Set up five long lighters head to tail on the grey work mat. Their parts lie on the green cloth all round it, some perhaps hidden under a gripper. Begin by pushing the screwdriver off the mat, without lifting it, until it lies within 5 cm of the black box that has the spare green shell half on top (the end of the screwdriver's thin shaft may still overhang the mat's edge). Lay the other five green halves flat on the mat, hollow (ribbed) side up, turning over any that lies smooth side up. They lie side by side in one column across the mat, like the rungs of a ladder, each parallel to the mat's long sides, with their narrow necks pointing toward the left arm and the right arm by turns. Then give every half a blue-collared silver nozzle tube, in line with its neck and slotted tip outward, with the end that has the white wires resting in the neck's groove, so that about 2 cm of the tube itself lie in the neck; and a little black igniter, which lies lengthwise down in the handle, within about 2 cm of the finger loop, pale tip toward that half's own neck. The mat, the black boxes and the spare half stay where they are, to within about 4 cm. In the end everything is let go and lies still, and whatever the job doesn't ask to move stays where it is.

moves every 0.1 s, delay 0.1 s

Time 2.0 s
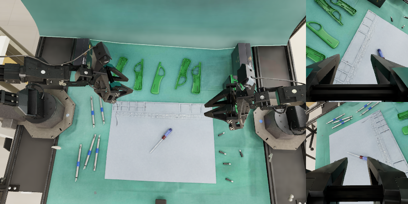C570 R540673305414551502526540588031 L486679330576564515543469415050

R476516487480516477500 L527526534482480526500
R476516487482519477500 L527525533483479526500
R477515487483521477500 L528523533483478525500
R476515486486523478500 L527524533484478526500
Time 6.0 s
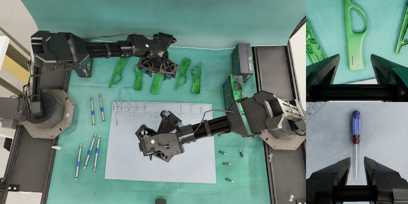C570 R509721286520596519576498435021 L508721356499600501596502474050

R504515508497502501500 L497526497499500503500
R504510507 L498519497
R504508507499502500500 L497515497
R504506506 L497513497
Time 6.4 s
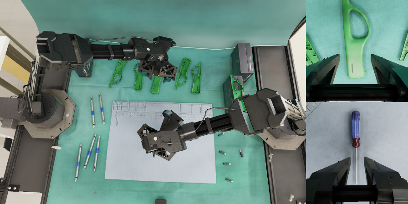C570 R510724286517597516575498434021 L508726357498600501597502474050

R504506506 L498512497
R503506506 L497511497
R504505506 L498508497
R504505506 L499505498
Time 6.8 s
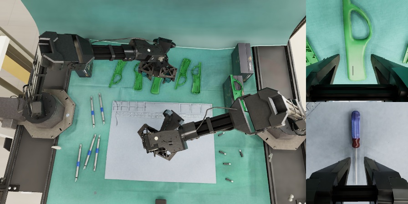C570 R510725287516598515575498434021 L507728356497600501597503474050

R502503505 L500502499
R502502503
R501501501
hold
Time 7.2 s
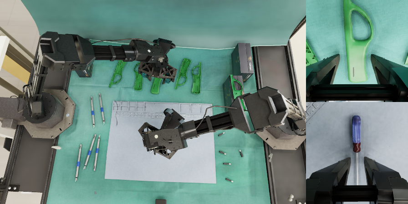C570 R511725288517597515574497433021 L507729356496600501597504474050

hold
hold
R501502501500502500487
R501502501500504500487
R504501504500509499494
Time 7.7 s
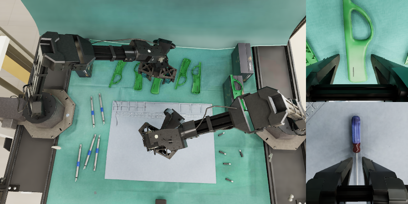C570 R511725288517597515574497432010 L507729356496600501596504474050

R506501506500513499500
R509500508500517499500
R510499508501519499500
R515499509501520498500
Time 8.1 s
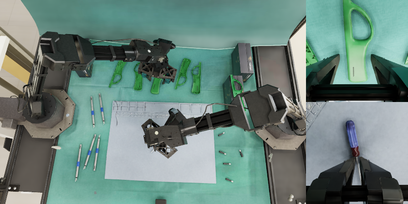C570 R513726289520597512561497421006 L507729356496600501596504474050

R517499509501521498500
R525499511501520497500
R530500513501519497500
R534499513501516497500
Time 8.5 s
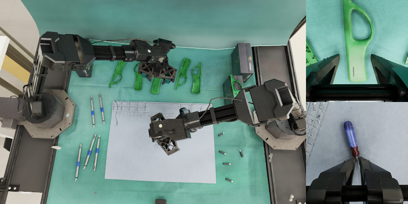C570 R520726292525596508539497408006 L507729356496600501596504474050

R537500513501513496500
R538501511501510496500
R539502511501508496500
R539502510501506496500
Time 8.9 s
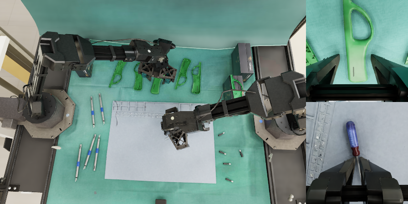C570 R532725296530595505524497403006 L507729356496600501596504474050

R539503509501505495500
R534503507501504496500
R530503506500503496500
R524503505500502497500
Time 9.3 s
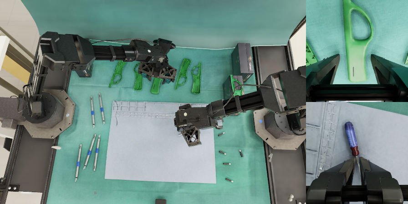C570 R544725299534594504519497402006 L507729356496600501596504474050

R519503503500501497500
R512504502
R507504501
R504504501
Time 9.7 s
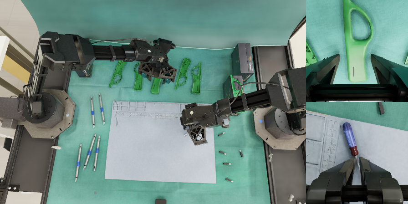C570 R549724299535594503518497402006 L507729356496600501596504474050

R503504500
R504504500
R503503500
R502503500
R502503501
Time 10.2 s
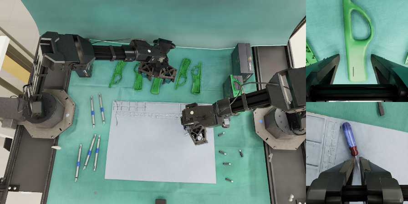C570 R549725300535593503518497402006 L507729356496600501596504474050

R502502500
R502503500
R502503500
R501502500
R502502500
R502502500
hold
R501502500
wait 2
R501502500
R501502500
R502500500
R503498500
R504498501
R505498501
R505498501
R504498500
R501497501
R501498500
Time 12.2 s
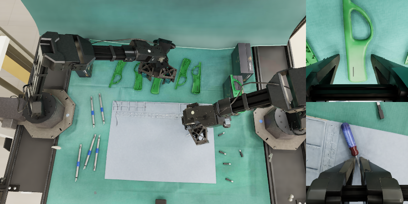C570 R551725300536593503518497402006 L507729356496600501596504474050

R500497500
R500497500
R499497500
R499498500
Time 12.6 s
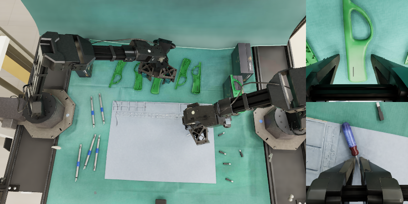C570 R551725300537593503517497402006 L507729356496600501596504474050

R499498500
R498498500
R498498500
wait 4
R506500501
R512499502500500500500
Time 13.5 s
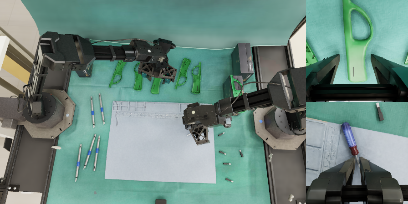C570 R551724300537593503517497402006 L507729356496600501596504474050

R523500504501501499500
R530501506501501498500
R533501508
R534502508501501497500
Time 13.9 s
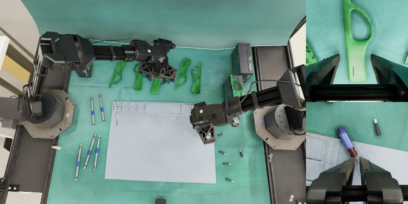C570 R559724300537593503517497402006 L507729356496600501596504474050

R535503508501501497500
R535505508501501497500
R531504507
R528504506
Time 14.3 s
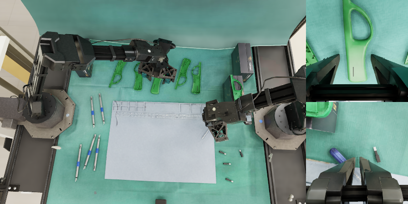C570 R570724302539592503516497401006 L507729356496600501596504474050

R522503505
R518503504500501498500
R511503502
R506503501
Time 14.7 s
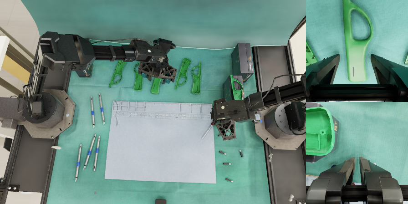C570 R577724304539592503515497401006 L507729356496600501596504474050

R505503500
R504504501
R504503500
R503503500
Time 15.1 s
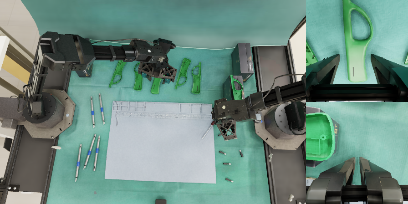C570 R577724304539592503515497401006 L507729356496600501596504474050

R502503500
R501502500
hold
hold
hold
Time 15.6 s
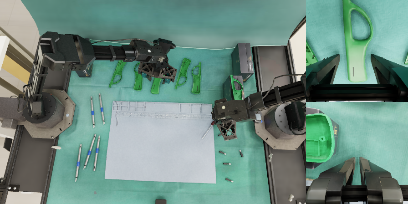C570 R578725304540592503515497401006 L507729356496600501596504474050

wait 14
R496490500500495500500
R493481499500490500500
R483479497500480502515
R475481494500473503515
R471488493499469503509
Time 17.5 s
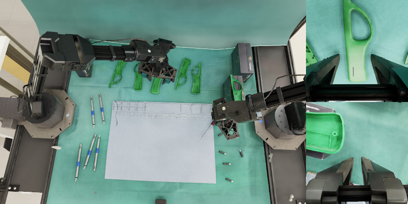C570 R577720304542591509529496404015 L507729356496600501596504474050

R470493493499468503500
R470497493499468503500
R471498493500468503500
R473502493499472503500
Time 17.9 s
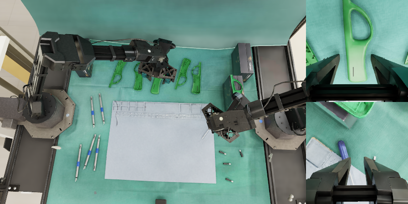C570 R569718304534591523563496423020 L507729356496600501596504474050

R475506494499475503500
R482510496500484503500
R487513497500490503500
R491511498500495502500
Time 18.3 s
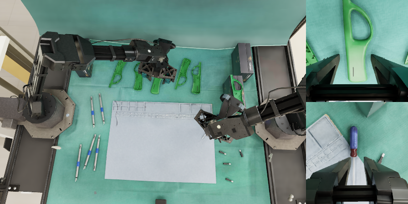C570 R564721304527592530580496440020 L507729356496600501596504474050

R495510498500497501500
R497505498
R497502497
R498501497
